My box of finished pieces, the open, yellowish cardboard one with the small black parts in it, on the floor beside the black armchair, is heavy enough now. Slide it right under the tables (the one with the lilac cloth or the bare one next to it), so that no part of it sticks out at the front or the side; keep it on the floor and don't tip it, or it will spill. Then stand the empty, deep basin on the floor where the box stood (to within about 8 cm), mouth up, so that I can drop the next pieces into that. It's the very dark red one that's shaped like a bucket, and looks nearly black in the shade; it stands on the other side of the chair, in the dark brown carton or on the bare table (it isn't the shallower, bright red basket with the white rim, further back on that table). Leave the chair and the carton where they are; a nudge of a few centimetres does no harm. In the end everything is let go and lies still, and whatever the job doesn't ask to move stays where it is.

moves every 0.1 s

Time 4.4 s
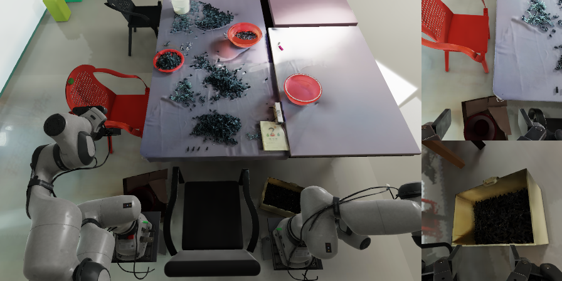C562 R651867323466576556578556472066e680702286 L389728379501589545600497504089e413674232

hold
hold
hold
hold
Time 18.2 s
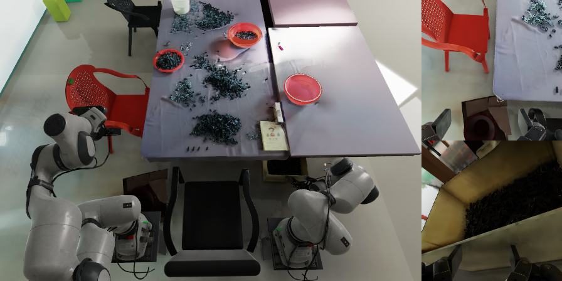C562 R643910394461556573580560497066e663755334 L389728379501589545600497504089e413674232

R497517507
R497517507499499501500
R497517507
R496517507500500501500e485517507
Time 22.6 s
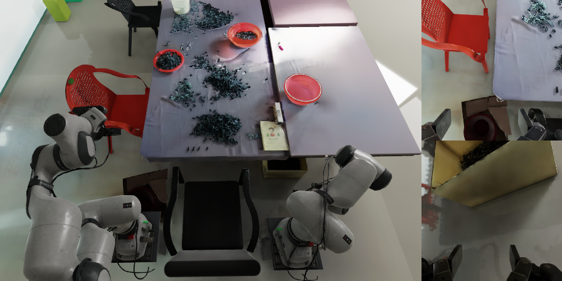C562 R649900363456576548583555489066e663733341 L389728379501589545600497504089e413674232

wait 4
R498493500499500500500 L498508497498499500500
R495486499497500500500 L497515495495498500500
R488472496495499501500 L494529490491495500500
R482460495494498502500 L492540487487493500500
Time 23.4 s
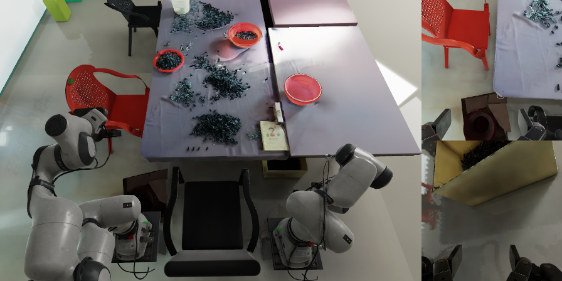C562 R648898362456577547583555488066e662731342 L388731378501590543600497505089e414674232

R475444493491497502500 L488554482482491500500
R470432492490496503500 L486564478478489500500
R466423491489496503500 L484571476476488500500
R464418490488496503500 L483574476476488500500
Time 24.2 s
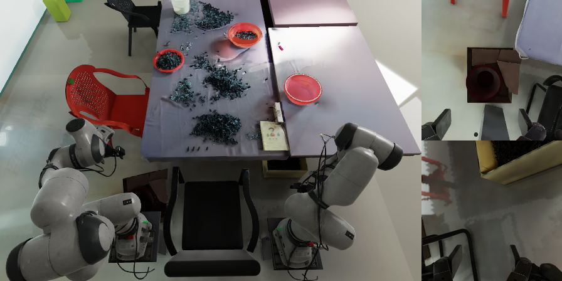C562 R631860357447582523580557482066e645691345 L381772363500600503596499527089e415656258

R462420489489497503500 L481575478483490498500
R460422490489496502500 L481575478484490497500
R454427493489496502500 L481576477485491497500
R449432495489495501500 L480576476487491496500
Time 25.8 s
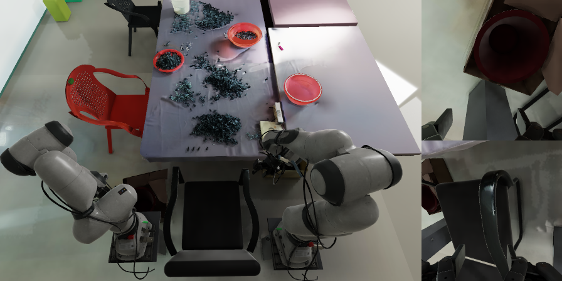C562 R563799357457587477590541488059e598648300 L363854328531593478575490566081e354681335

R442441510499491492500 L500580474504482490474
R441442511498491492500 L502580474505481490485
R441443511498491492495 L504573477505481491476
R440444511497491492495 L505566480505482492486
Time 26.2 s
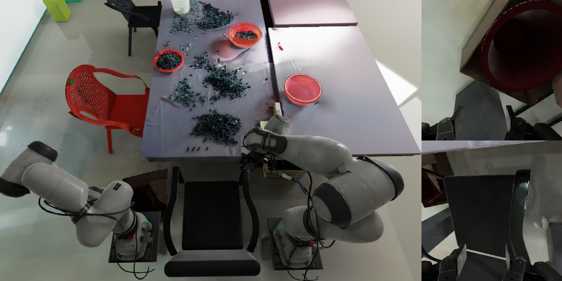C562 R548786359467591474594533496056e596647289 L363872319542590486561483577060e335701326

R445449510497491493495 L504552488505486494486
R449454510497492494500 L503540495505490495493
R461464509496494496500 L501525502504494498500
R469472508496495497500 L500514506503498499500
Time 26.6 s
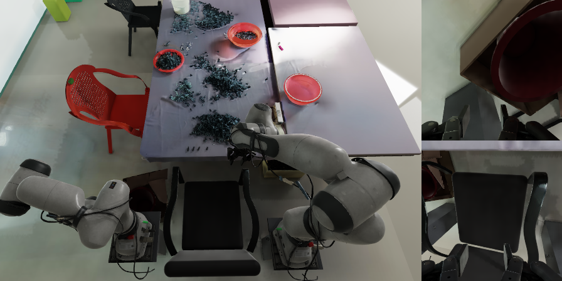C562 R533771361477593472597525504051e594647287 L364886313549587496548477585045e326716314

R480483506496497499500 L499506508
R487491505496498500500 L499502508
R491496504496498501500 L499501507
R493497503496498501500 L500501505
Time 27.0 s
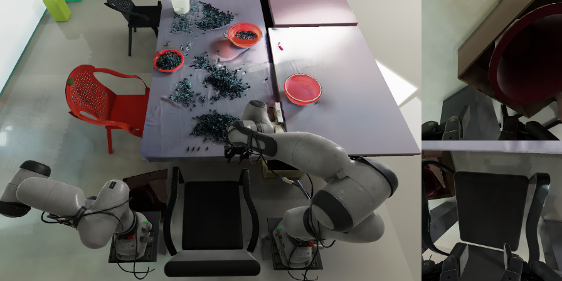C562 R530769361479593471597523505051e593647288 L364886315549587497548476585045e326717313

R493496503496498501500 L500501503
R493495503497498501500
R494496504497499501500
R496497503
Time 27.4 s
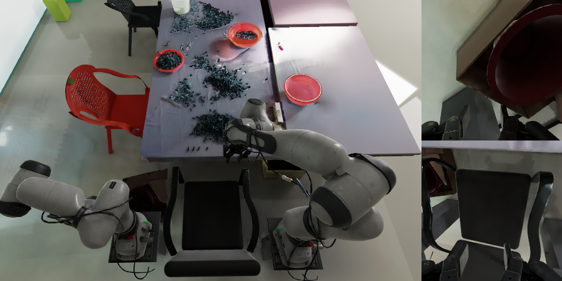C562 R529768362479593469597524506051e593648290 L364886315549587497548476584045e326717313

R499499502
hold
hold
hold
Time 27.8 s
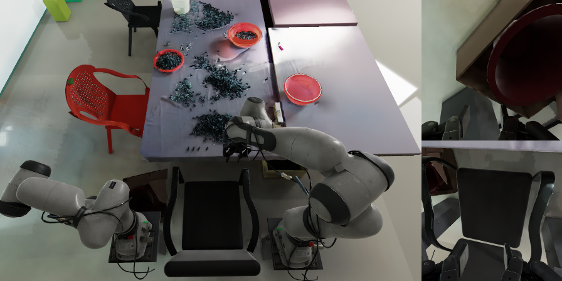C562 R529768362478592467597525505051e593648292 L364887315549587497548475584045e326717313

hold
hold
hold
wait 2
L504511504499497500500
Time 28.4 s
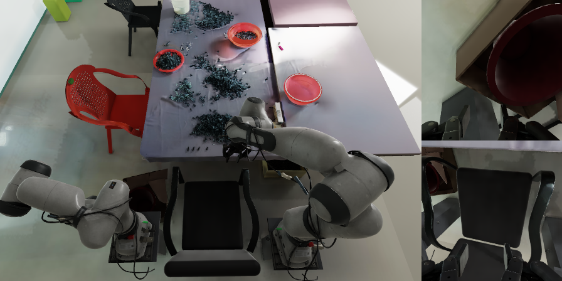C562 R528768362478592467597525505051e593648292 L364887316549587497548476584045e326718313

L509524508499494500500
L511532511500494500500
L511537512500494500500
L508538511500494501500
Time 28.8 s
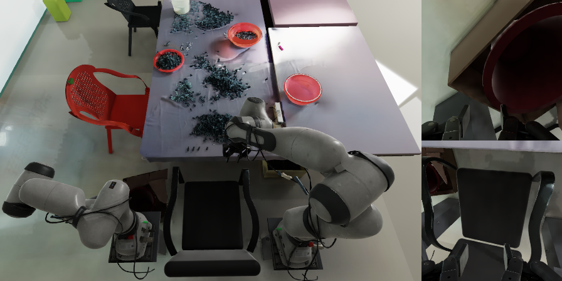C562 R528768362478592467597525505051e593648292 L367892317550587498546475585045e326724314

L505537511500495501500
L502536511500496501500
R501501499 L501535511500496501500
R501502499 L500530509499497501500
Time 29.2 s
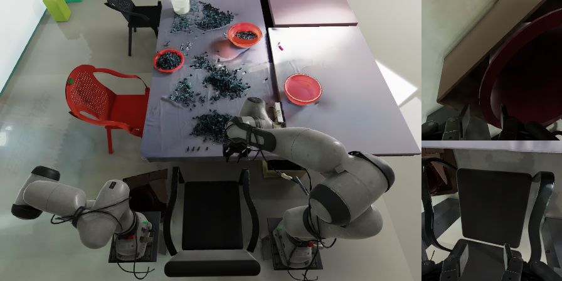C562 R529768363478592468597525505051e593648292 L369902320550587500544475586045e326734314

L500525508499497501500
L499517506
L498510505
L498505504
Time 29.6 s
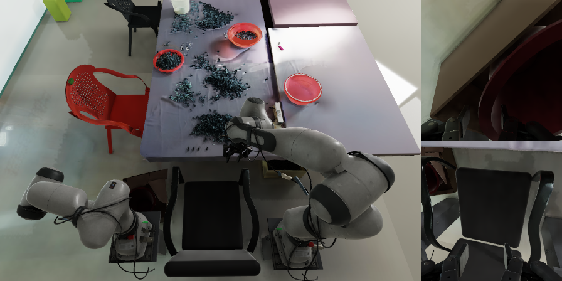C562 R529768362479592467597524505051e593648292 L369908321550587500544475586045e326740315

L498502503
L499501503
L499500502
hold
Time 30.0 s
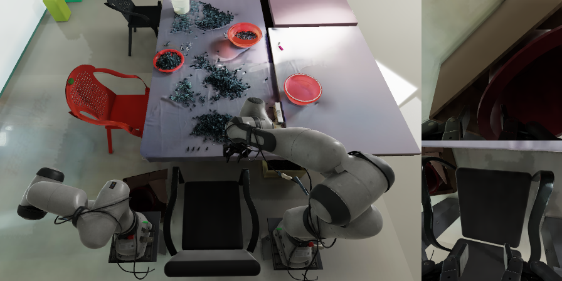C562 R529768362479592467597524505051e593648292 L369908322549587500542476587045e326740315

hold
hold
hold
hold
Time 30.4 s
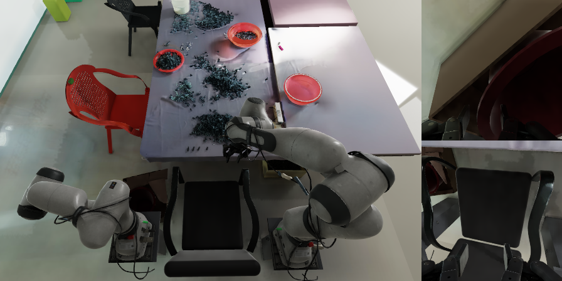C562 R529768362479592467597524505051e593648292 L369908322549587500542476588045e327740315

L500500500500501501460
L500500500500501501460
L501500499500501500460
L502500499500500500469
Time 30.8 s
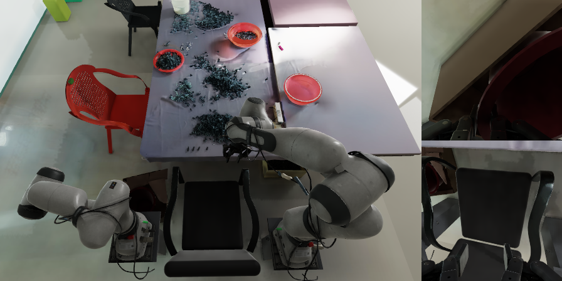C562 R529768362479592467597524505051e593648292 L369908322549587500542476587019e327740315

L501499499500500500479
L501499499500500500482
L501499499500500500482
L501499499500500500482
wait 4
L500491499
L499483500500502500490
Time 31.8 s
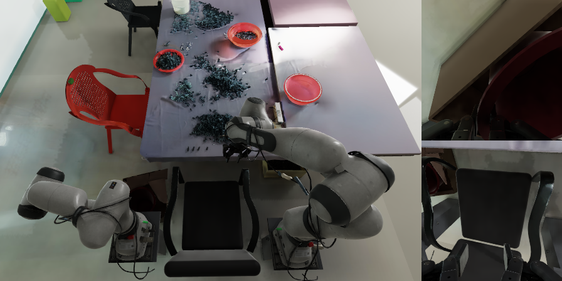C562 R529768362479592468597524505051e593648292 L369908322549587500543476587018e327739315

L498468502500504500490
L495454505500505499490
L492435508500507499490
L491420510500509499490
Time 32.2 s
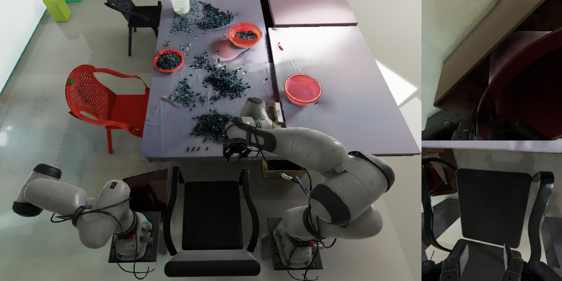C562 R529768362479592468597524505051e593648292 L368902322548588499546476586018e326734316

L492409510500510499490
L495403509499511498490
L498401509499512498490
L500401509499513497490
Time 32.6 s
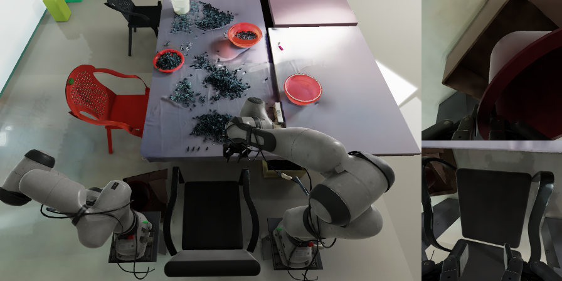C562 R529768362479592468597524505051e593648292 L365877326547588494555476580018e332707322

L504402511499514498490
L506403512499516498490
L509405514499518499490
L512406516499519499490
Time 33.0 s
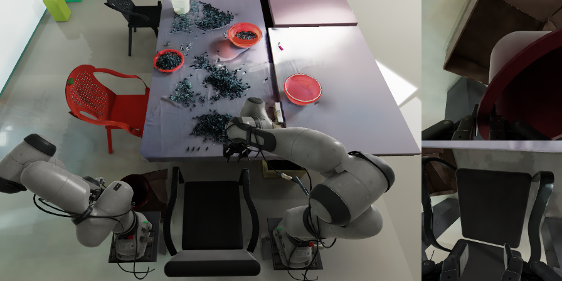C562 R529768362479592468597524505051e593648292 L366854331546587486567475570018e346683325

L514407517499520500490
L515408519499521500490
L516409519499522500490
L516410519500522500490
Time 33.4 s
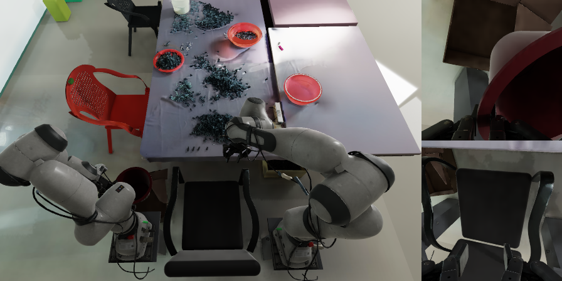C562 R529768362479592468597524505051e593648292 L370831337543587476580475554018e367663322

L520413519500522501490
L524415518500522501490
L533420517500521501490
L540425517501521501490
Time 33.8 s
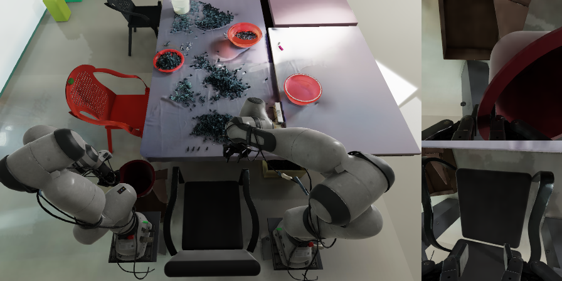C562 R529768362479592468597524505051e593648292 L377809344536587466590476535018e389651313

L551434518501518500490
L560441518502517500490
L568452516502514499490
L572460514501512499490
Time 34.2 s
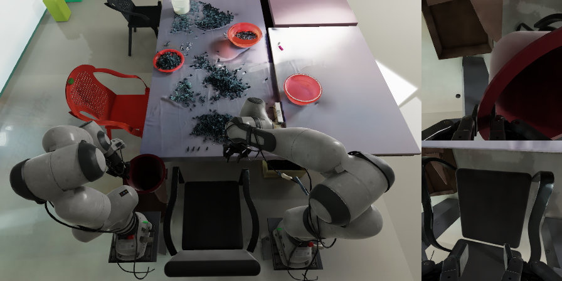C562 R529768362479592468597524505051e593648292 L394795350529587460595477519018e406648302

L576471511501510499490
L578479510501508498490
L580485509501506498490
L583489508500505497490
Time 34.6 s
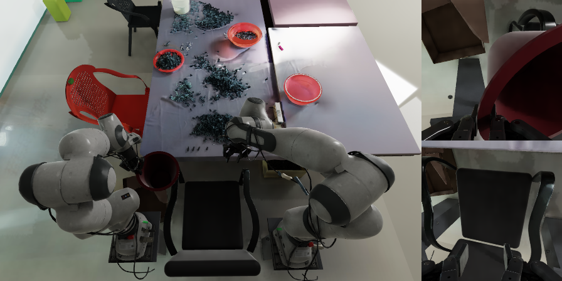C562 R529768362479592468597524505051e593648292 L410789354521589460598482510018e414647295

L599495506499504494490
L500500500500500500490
L500500500
L485504493
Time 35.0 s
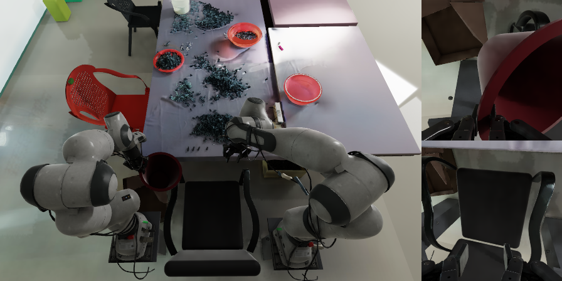C562 R529768362479592468597524505051e593648292 L413789354518590460598484509017e415648293

L490501497
L495498502
L499496505
L500496506
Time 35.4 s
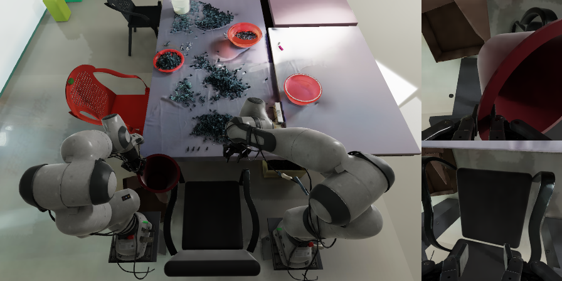C562 R529768362479592468597524505051e593648292 L411790353518590460598485511017e414648293

L500496506
L500492506501501497490
L500488506501501497490
L500481504500501496490
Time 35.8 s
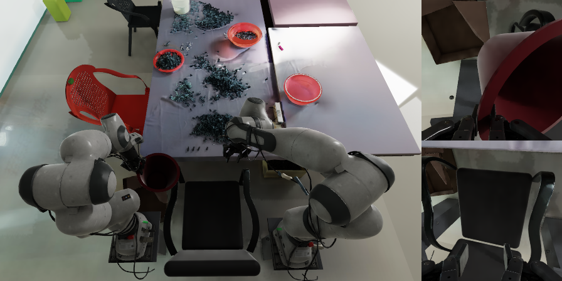C562 R529768362479592468597524505051e593648292 L410789354519590461598483510017e414648293

L500474502500501495490
L503465501500501494490
L505459501500501493490
L520461502501502492490
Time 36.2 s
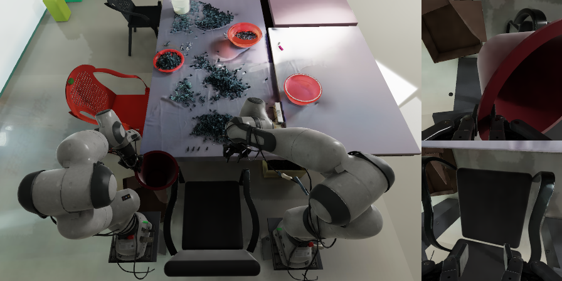C562 R529768362479592468597524505051e593648292 L409782355523589460597479509017e415648290

L534467504502503491490
L551477506502504490490
L562485507502506490490
L569492507501507491490
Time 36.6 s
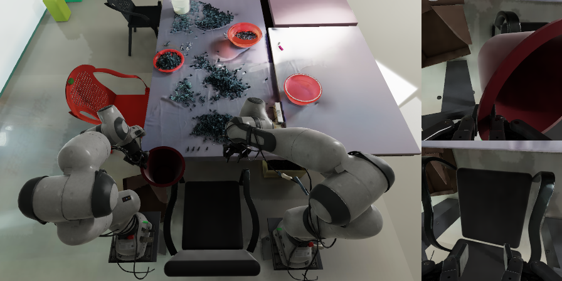C562 R529768362479592468597524505051e593648292 L419777357528588462596472505017e417648286

L572495506501507491490
L572500507501506492490
L571504508500504493490
L570509508500502495490
